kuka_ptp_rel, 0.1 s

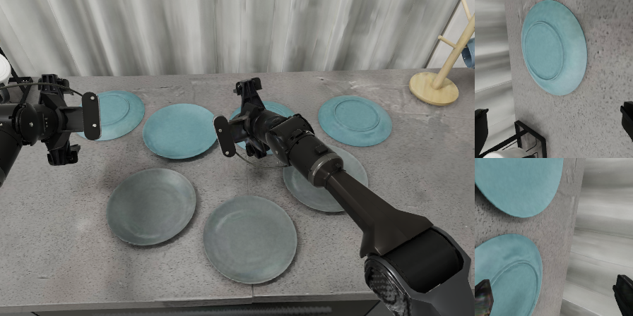R joints 24 123 -107 -10 20 -77, 564 -33 115, 80 32 -52, 48 18 86, 98. L joints -2 105 -95 -1 37 88, 521 308 151, 73 4 -68, -68 -4 -73, 98. Camera 13 -5 657, 62 -2 -78, -3 -100 0

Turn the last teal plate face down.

R: PTP_REL {A1 0.89, A2 0.42, A3 -0.25, A4 -0.06, A5 -0.57, A6 0.28}
R: GRIP(98.2)
L: GRIP(98.3)
